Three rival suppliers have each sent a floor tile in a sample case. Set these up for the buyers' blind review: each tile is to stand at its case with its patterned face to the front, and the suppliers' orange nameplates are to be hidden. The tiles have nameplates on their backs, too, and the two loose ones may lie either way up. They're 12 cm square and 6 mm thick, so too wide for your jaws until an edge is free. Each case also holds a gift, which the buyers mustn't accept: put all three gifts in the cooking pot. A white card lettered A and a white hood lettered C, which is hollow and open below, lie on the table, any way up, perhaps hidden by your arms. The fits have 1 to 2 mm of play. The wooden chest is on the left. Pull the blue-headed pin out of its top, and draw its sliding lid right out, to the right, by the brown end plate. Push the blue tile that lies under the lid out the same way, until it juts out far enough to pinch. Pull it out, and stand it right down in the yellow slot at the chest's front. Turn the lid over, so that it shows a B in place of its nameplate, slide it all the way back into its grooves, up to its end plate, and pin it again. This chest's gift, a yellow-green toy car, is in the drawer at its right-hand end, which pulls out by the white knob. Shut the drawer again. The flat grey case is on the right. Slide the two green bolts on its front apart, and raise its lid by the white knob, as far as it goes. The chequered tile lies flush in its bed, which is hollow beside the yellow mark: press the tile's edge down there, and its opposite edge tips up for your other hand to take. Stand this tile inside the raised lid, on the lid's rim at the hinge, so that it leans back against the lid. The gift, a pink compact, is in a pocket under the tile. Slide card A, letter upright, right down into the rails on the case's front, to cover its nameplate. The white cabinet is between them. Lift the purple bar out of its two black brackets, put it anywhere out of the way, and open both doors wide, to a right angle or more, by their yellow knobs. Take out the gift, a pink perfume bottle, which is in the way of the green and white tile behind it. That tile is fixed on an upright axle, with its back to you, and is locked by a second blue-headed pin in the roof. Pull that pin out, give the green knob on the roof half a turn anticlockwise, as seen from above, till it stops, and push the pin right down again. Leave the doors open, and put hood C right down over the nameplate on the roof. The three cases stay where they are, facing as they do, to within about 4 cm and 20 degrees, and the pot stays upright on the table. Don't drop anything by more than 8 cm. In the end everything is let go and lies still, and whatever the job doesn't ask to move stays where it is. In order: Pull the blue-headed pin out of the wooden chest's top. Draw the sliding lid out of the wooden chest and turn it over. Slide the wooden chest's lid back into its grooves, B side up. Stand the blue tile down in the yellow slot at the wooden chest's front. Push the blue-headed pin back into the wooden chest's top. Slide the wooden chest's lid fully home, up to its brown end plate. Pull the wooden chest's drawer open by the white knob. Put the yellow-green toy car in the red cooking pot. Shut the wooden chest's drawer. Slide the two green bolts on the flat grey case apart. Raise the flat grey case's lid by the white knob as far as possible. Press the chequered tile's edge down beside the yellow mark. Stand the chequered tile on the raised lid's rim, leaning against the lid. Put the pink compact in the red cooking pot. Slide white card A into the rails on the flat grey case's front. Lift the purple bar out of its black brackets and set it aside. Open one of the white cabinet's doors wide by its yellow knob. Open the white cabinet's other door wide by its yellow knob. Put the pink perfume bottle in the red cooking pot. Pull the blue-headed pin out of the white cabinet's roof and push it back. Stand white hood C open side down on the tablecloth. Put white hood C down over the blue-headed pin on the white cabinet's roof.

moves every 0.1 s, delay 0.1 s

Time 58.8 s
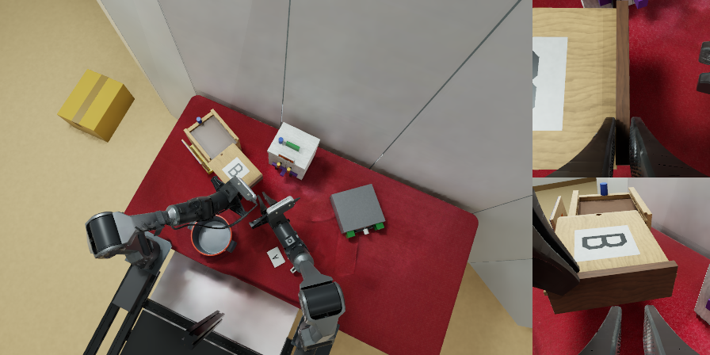C574 R490786314452528583587499550013 L475788317543581539565502424008

R501503496 L515498496501504497492
R501503496 L512501498500504498492
R501503496 L510503499499504499492
R501503496 L510503499499504499492
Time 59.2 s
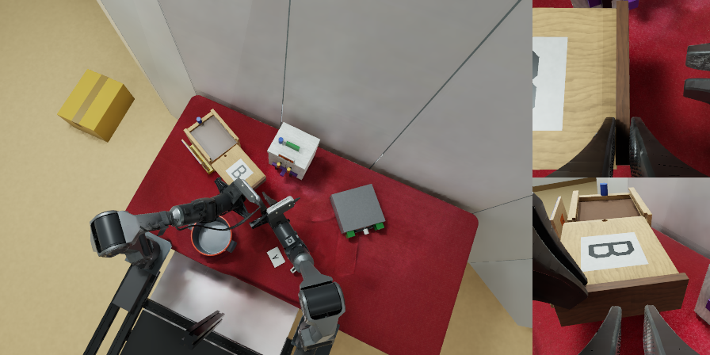C574 R490786314452528583587499550013 L478789315544581538564502423008

R501502497 L508502501499503499492
R500501498 L507502503
L507499503
L507497502501502498492
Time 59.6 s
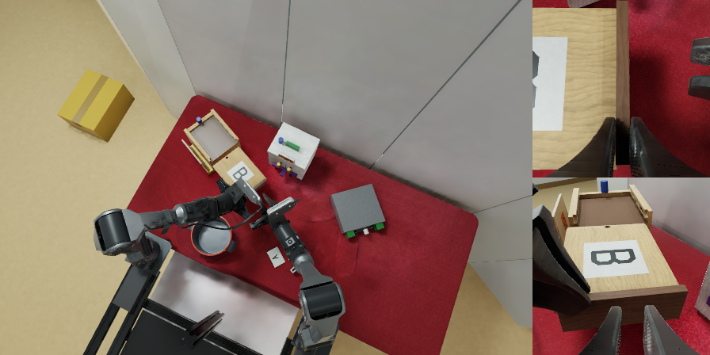C574 R490787313452529583587499550013 L478792315542584535563501423008

L507495501501502497492
L507495501501502497492
L507495502501502497492
L507495502502502497492
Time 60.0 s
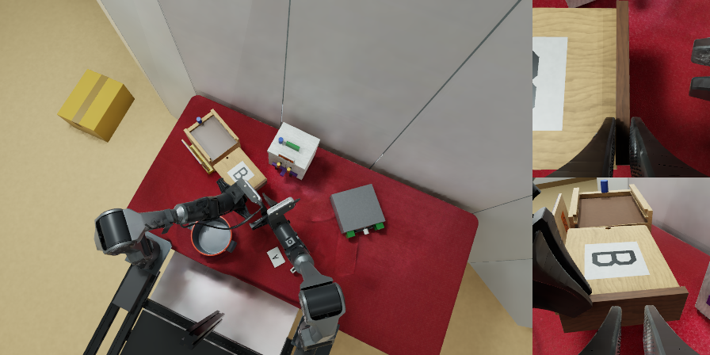C574 R490787313452529583587499550013 L478792315542584535563501422008

L507495502502502497492
L507495502502502497492
L507495502502502497492
L507495502502502497492
L507495502502502497492
L507495502502502497492
L507494502502502497492
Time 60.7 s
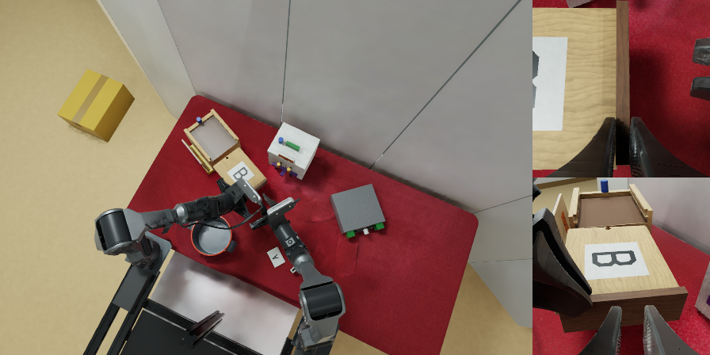C574 R490787313452529583587499550013 L478792315542584535563501422008

L506495501501502497492
L504496501
L503497501
L503497500
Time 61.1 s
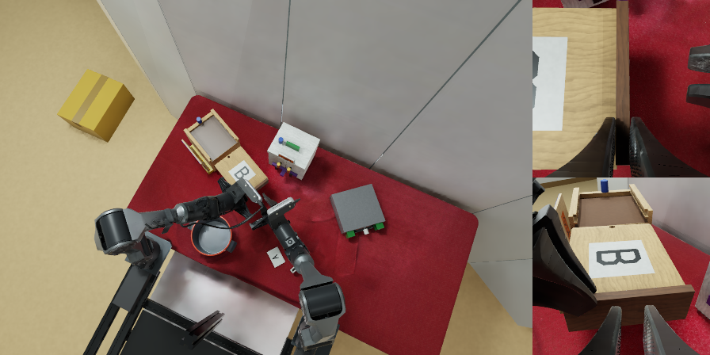C574 R490787313452529583587499550013 L479792315544583535562500422008

L503497500
L503497500
L503497500
L503497500
L502498500
L502498500
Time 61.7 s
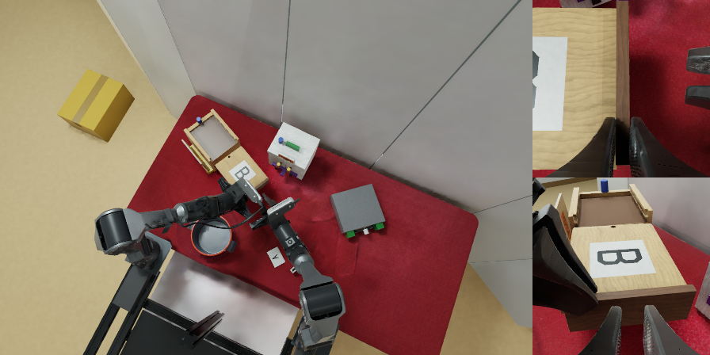C574 R490787313452529583587499550013 L479791315544583535562500421008

hold
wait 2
L496498506
L489496515501499499492
L486495519
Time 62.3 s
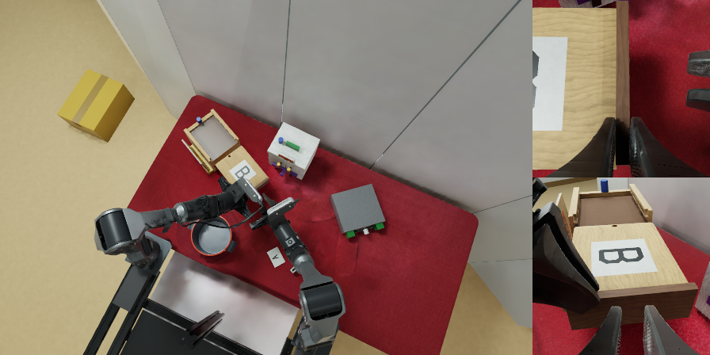C574 R490787313452529583587499550013 L479791317545582535562500421008

L490496512
L494498504
L496499500
L497499500
